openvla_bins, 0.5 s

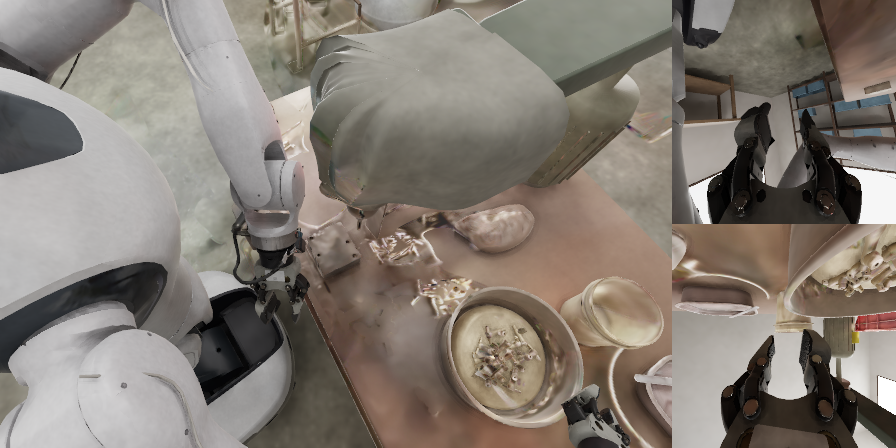R 415 289 559, 51 -20 84, -70 -65 28, 35. L -94 166 632, 3 92 40, 99 3 -15, 35. Camera 771, 0 -43 -90

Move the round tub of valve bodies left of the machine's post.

131 132 130 131 119 134 72 133 140 130 131 126 125 72
